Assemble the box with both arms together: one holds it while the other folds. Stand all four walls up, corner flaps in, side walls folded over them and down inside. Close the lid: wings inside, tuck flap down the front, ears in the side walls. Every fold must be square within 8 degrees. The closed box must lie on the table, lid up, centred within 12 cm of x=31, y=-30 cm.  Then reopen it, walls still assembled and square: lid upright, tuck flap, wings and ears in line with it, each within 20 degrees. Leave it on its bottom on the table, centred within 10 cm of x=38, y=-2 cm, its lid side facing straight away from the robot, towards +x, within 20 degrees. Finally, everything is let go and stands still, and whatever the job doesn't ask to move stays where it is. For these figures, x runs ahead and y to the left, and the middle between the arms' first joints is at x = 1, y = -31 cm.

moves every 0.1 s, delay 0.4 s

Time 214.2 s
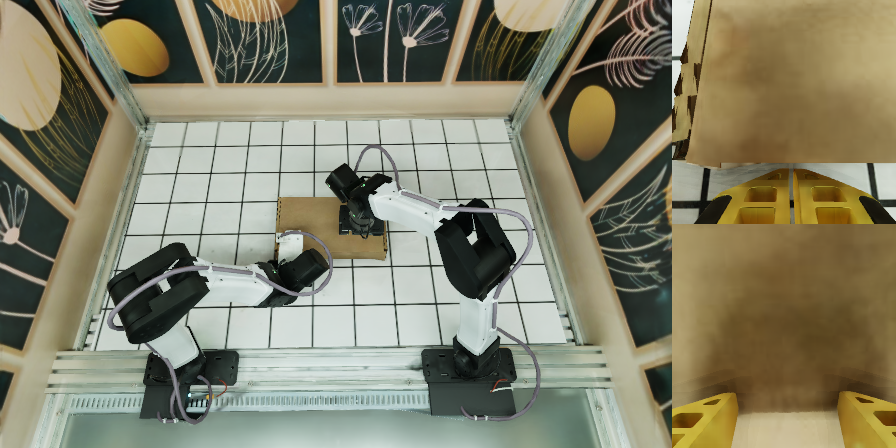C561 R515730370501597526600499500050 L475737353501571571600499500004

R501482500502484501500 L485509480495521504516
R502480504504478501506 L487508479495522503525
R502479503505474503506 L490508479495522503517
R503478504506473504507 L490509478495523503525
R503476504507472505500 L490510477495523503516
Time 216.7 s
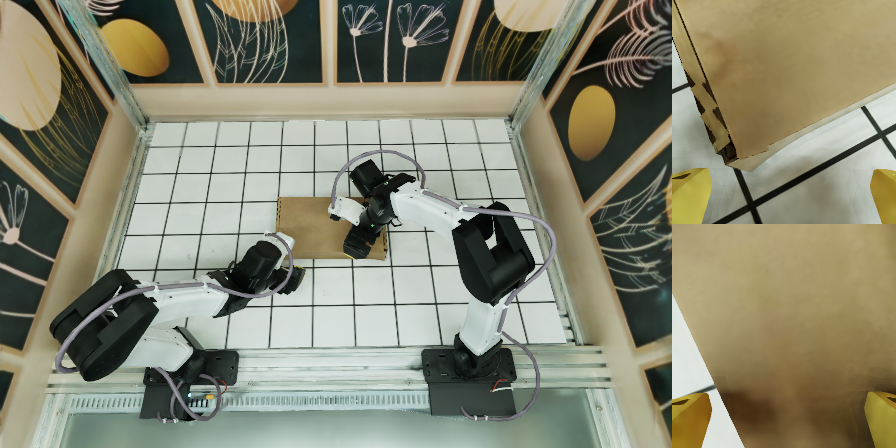C561 R512729363470595506533505594077 L468736350531571563590500456079

R501489509505501503500 L496504497
R500490506504500502500 L496504497
R499491503503500502500 L497504497
R499491502 L497503497
R499493501 L498502499
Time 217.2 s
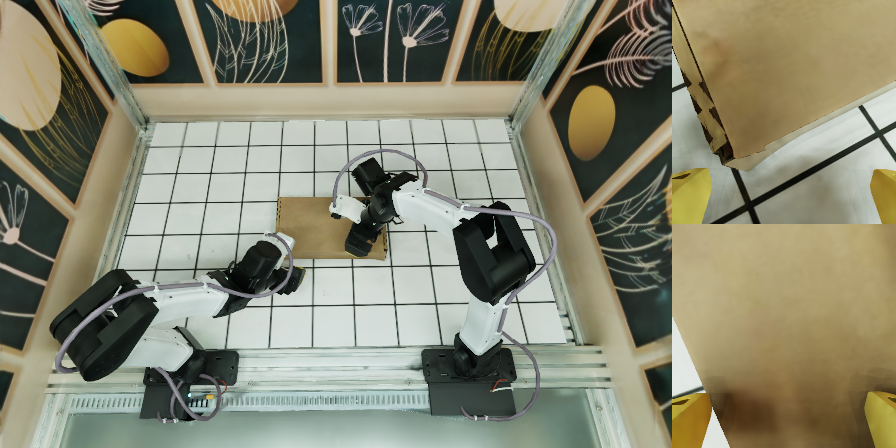C561 R513729366468594509532502595077 L468736350531572563590500456079

R500496501
hold
hold
hold
R500503500 L501500502
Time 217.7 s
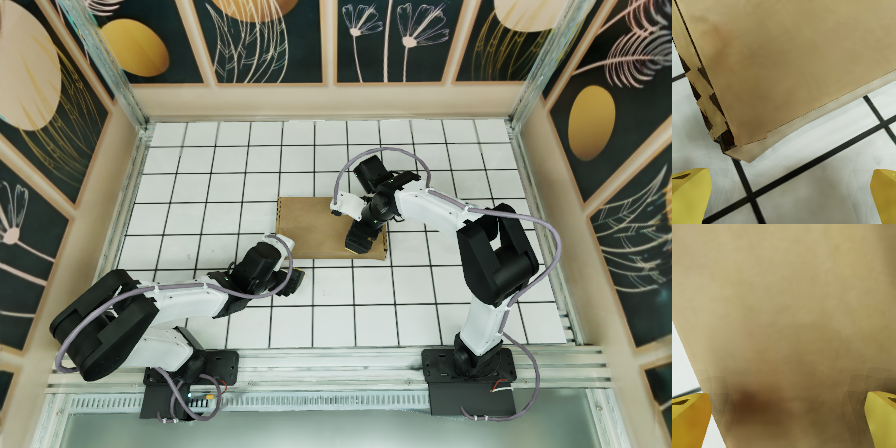C561 R512726367467594511532500595077 L467737349530573562590500456079

R500506500 L503500504500501500500
R500509500500501500500 L504501506
R500512499 L506501508
R500514498 L508497508
R500515499 L510493508503502497500
R500515499 L510489509504502496500
R500516499 L511489510504502496500
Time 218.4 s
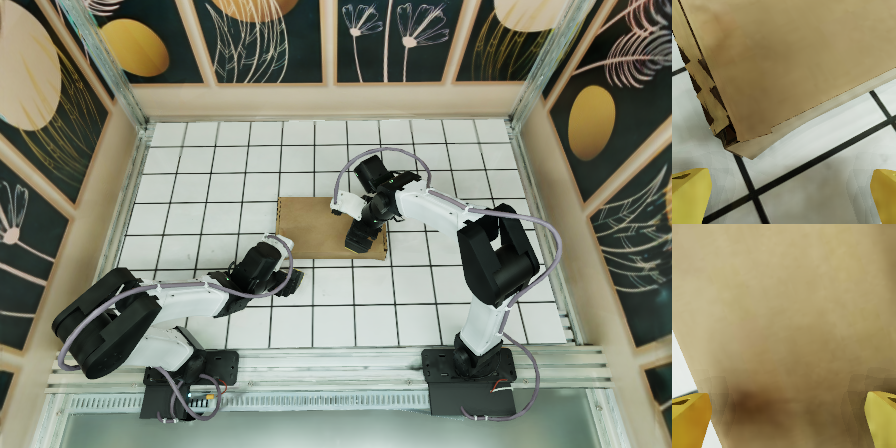C561 R512727367466593512532499595077 L466740349528575560590501457079

R500518499 L510489509504502496500
R500518498498501498500 L510489509504502497500
R501518498497501498500 L509490509504502497500
R501516497497501498500 L508491508503501498500
R501516497497501498500 L506493506502501498500
